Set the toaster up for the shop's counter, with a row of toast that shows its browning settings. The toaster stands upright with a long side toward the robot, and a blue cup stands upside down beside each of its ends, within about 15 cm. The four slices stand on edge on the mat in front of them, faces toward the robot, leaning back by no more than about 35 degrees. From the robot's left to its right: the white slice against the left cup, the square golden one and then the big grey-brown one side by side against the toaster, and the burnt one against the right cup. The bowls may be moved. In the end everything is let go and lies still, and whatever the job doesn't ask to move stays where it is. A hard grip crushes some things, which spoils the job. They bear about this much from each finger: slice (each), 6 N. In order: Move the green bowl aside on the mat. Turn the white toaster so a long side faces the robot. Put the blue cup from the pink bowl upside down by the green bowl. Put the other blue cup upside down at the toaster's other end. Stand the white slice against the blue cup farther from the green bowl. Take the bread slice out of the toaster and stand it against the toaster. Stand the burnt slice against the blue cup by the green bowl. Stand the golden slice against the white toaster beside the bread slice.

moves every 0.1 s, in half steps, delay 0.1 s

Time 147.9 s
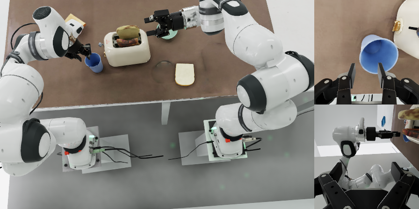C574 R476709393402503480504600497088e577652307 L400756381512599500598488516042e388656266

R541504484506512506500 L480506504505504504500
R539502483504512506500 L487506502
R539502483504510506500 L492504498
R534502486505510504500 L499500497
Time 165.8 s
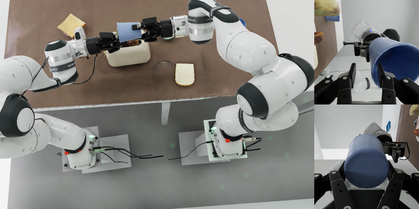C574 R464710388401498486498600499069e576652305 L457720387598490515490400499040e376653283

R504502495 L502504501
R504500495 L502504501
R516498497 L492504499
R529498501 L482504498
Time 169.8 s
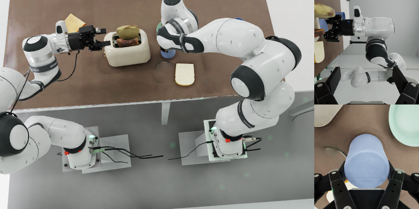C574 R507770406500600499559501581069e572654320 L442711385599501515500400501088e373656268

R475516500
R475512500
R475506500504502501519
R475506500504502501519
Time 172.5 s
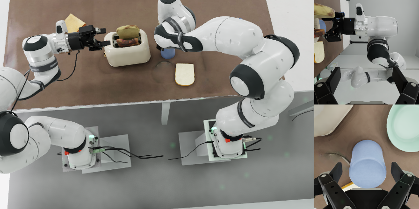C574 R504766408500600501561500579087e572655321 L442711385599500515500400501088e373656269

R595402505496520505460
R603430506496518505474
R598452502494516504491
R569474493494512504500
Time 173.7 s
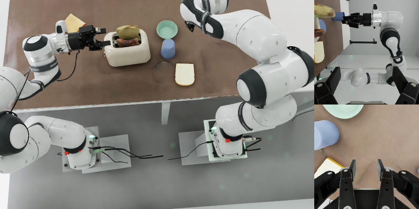C574 R540748421500600499580501560042e578652312 L442711385599500515500400501088e373656269

R566486490497512510500
R566486490498512508500
R575486495497514510500
R560486490498510508500
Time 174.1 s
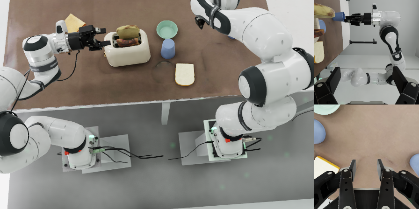C574 R552748424499600498585502553042e580652312 L442711385599500515500400501088e373656269

R563488493499510510500
R563488495499512510500
R571488500499514510500
R556488497499510510500
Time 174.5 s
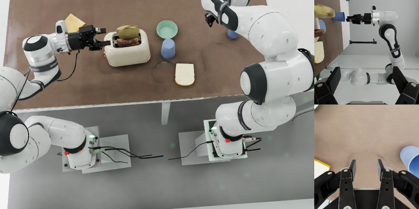C574 R564748426498600498589503546042e581652312 L442711385599500515500400501088e373656269

R556492501499510510500
R557494506497512510500
R565496512497514510500
R551496512497510510500
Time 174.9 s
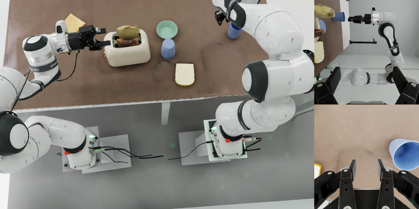C574 R576747428497600498592503539042e583652313 L442711385599500515500400501088e373656269

R555500518497510510500
R558506521496510511500
R568508524496512511500
R552506521497510510500
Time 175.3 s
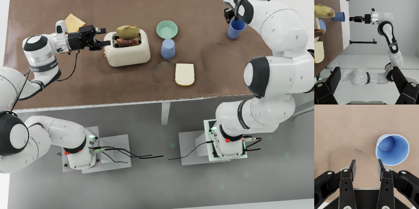C574 R587748430496600498595504531042e585652315 L442711385599500515500400501088e373656269

R553510523499510510500
R553514523499510510500
R555514524499512510500
R553514525499510510500
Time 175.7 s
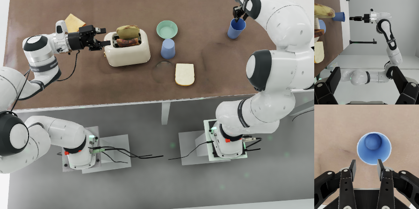C574 R599750433495600498597506524042e587653319 L442711385599500515500400501088e373656269

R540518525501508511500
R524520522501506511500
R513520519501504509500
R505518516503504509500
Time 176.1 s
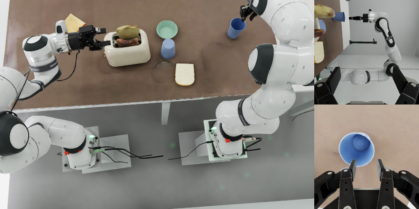C574 R607753435494600497598506518042e589654323 L442711385599500515500400501088e373656269

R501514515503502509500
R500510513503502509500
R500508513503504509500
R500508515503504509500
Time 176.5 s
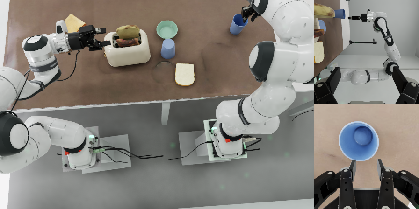C574 R610755436494600497598507516042e590655326 L442711385599500515500400501088e373656269

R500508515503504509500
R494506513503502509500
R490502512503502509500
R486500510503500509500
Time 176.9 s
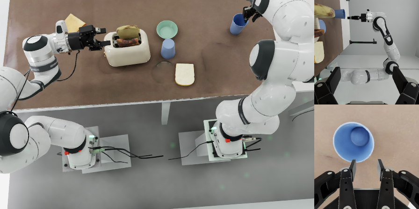C574 R612757436494600497599507515042e591655327 L442711385599500515500400501088e373656269

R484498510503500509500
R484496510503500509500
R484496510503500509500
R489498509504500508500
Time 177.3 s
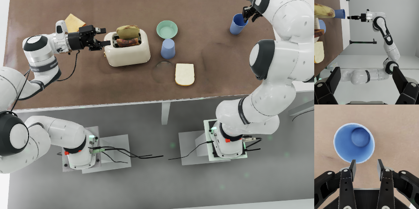C574 R611757437492600497599508514042e591655327 L442711385599500515500400501088e373656269

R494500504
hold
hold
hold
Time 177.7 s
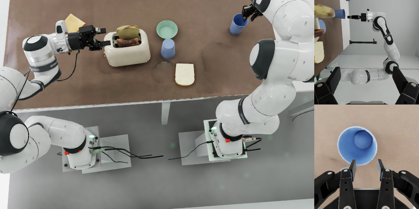C574 R610757438489599499598511514042e591655327 L442711385599500515500400501088e373656269

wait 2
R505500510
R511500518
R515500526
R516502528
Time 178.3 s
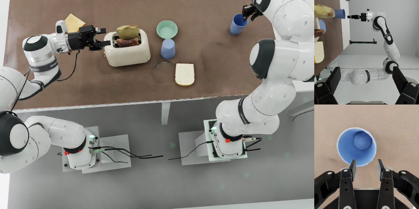C574 R611757439489599499598511514042e591656328 L442711385599500515500400501088e373656269

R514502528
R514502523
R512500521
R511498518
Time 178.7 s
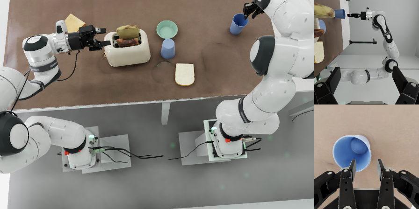C574 R613757442489599500598511514042e592657331 L442711385599500515500400501088e373656269

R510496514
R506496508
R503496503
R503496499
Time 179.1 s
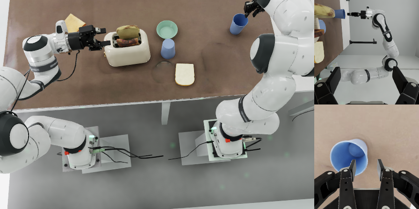C574 R614758445489599500598510514042e593658333 L442711385599500515500400501088e373656269

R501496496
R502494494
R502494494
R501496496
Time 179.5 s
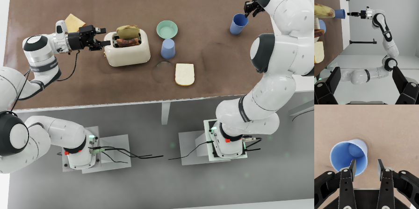C574 R614758445489599500598511514042e593658333 L442711385599500515500400501088e373656269

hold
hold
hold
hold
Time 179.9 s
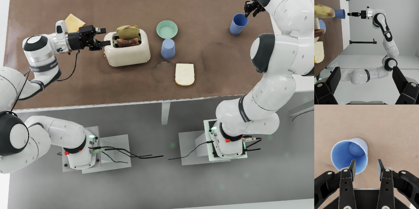C574 R614757445489599499598511514042e593658334 L442711385599500515500400501088e373656269

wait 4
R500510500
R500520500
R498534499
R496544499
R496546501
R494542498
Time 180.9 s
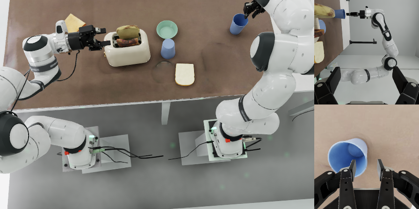C574 R614761445489599498598512514042e594659335 L442711385599500515500400501088e373656269

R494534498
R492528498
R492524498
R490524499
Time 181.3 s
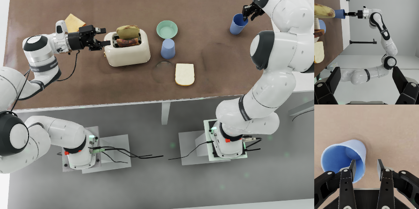C574 R614765445489599497598512514042e594660337 L442711385599500515500400501088e373656269

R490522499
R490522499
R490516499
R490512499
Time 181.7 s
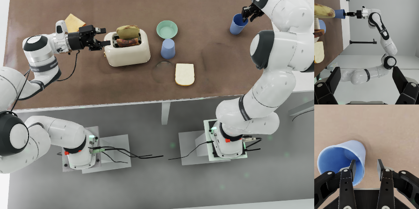C574 R614768445489599497598512514042e594660338 L442711385599500515500400501088e373656269

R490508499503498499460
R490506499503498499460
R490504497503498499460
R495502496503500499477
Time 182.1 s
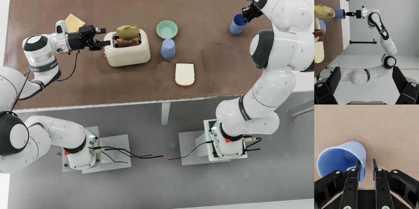C574 R613769445489599498598511514015e594660338 L442711385599500515500400501088e373656269

R497500495501500498494
R500498494
R501498492
R501498492
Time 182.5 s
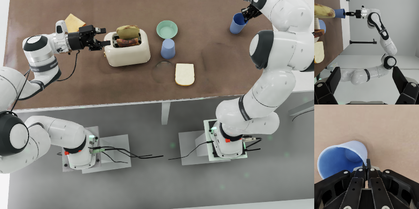C574 R613769445489599498598511515003e594660338 L442711385599500515500400501088e373656269

R501498492
R500498494
R500498494
R500498494
R501498496
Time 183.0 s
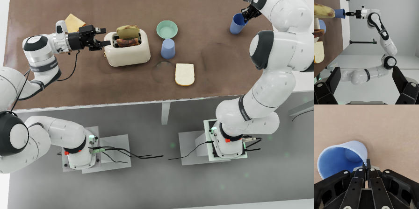C574 R613769445489599498598511515003e594660337 L442711385599500515500400501088e373656269

hold
hold
hold
hold
R502482501
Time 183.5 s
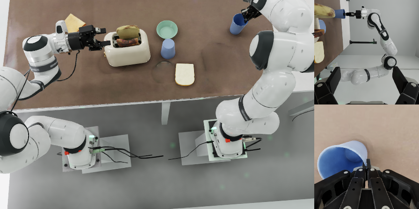C574 R613769445490599498598510515003e594660337 L442711385599500515500400501088e373656269

R502464501
R482428492499500510497
R462396488498500520497
R438392482497500528497
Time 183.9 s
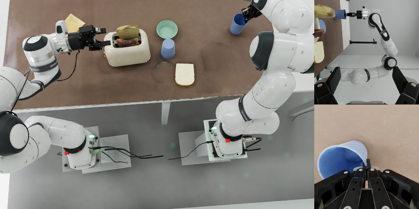C574 R612766443489599497598511514003e593659335 L442711385599500515500400501088e373656269

R422404481500500534497
R414424481501498536497
R430450488501498530497
R427460485501498530497
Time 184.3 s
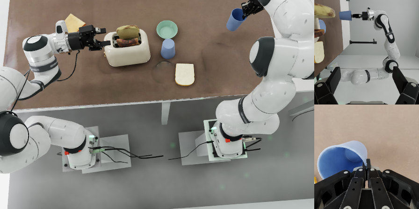C574 R603753439477597495597523512003e592656329 L442711385599500515500400501088e373656269

R420464481500498532497
R407462475500496534497
R423464479501496530497
R421462479503496530497
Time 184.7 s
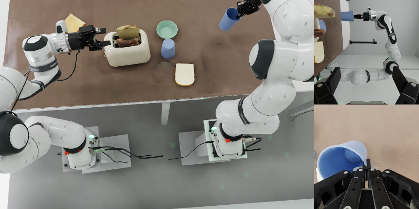C574 R593749435466594492593534511003e591655327 L442711385599500515500400501088e373656269

R415462477502498532497
R406460472504498535497
R421466477504498528497
R417464476504496528497
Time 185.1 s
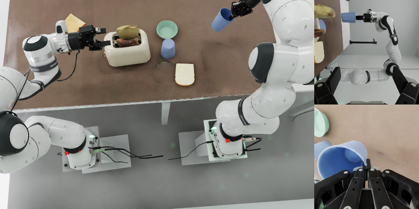C574 R582745431455589491589545510003e589654324 L442711385599500515500400501088e373656269

R412462474505498531497
R402460473504498535497
R421464479505498529497
R421464479505498529497
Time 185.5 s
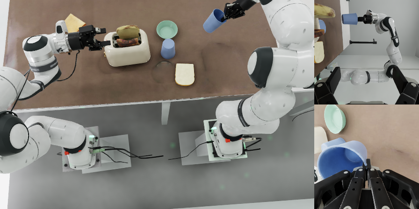C574 R571742426446583489583555509003e588653320 L442711385599500515500400501088e373656269

R415462477505498531497
R404460473504498535497
R420464481505498531497
R421464479505498531497
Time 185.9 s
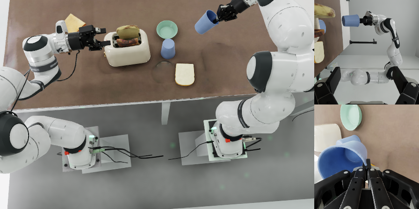C574 R560739422437576488576564508003e587653317 L442711385599500515500400501088e373656269

R416462480505500531497
R405460474504500535497
R422464481505500529497
R421462479505500529497
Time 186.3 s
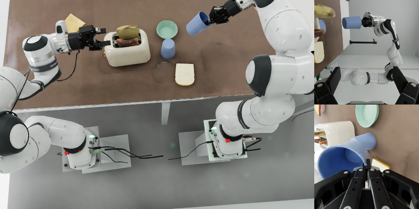C574 R548737417428568486568573506003e585652314 L442711385599500515500400501088e373656269

R416460480507500532497
R407456477506502535497
R422462481507502530497
R422462481505502529497
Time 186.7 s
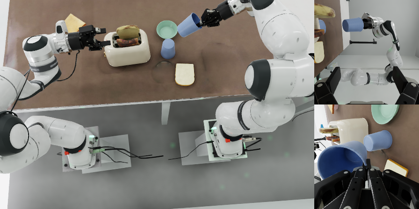C574 R537735412421559485559580505003e584652311 L442711385599500515500400501088e373656269

R418460482507502532497
R408456479506502535497
R425462484507502530497
R423462484505502531497
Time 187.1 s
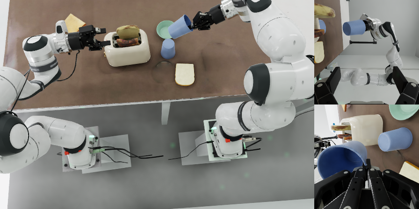C574 R526733408415550484550587504003e583651309 L442711385599500515500400501088e373656269

R419458483507504532497
R409456482506504535497
R426460487507504530497
R425460484505504529497
